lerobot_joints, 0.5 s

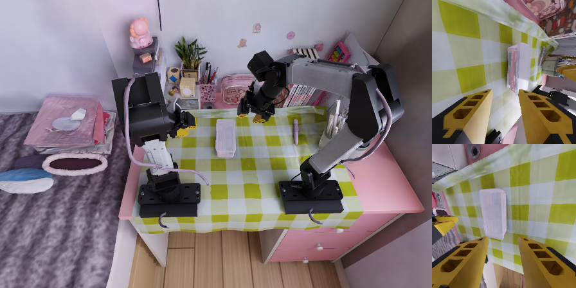R joints 33 78 59 -52 -11 40, 226 -40 141, 15 34 -93, -6 -93 -35, 44. L joints 16 79 39 -50 47 12, 222 167 91, 20 -70 -69, -3 -71 71, 39. Camera -382 90 743, 63 -2 -77, -3 -100 0
{"right_j1.pos": 33.3, "right_j2.pos": 78.0, "right_j3.pos": 58.8, "right_j4.pos": -52.2, "right_j5.pos": -11.5, "right_j6.pos": 40.4, "right_grip.pos": 47, "left_j1.pos": 15.6, "left_j2.pos": 78.8, "left_j3.pos": 38.9, "left_j4.pos": -49.7, "left_j5.pos": 46.8, "left_j6.pos": 12.3, "left_grip.pos": 42}

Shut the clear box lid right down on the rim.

{"right_j1.pos": 31.2, "right_j2.pos": 75.8, "right_j3.pos": 58.6, "right_j4.pos": -53.9, "right_j5.pos": -12.8, "right_j6.pos": 37.8, "right_grip.pos": 48, "left_j1.pos": 15.6, "left_j2.pos": 78.8, "left_j3.pos": 38.9, "left_j4.pos": -49.7, "left_j5.pos": 46.8, "left_j6.pos": 12.3, "left_grip.pos": 43}
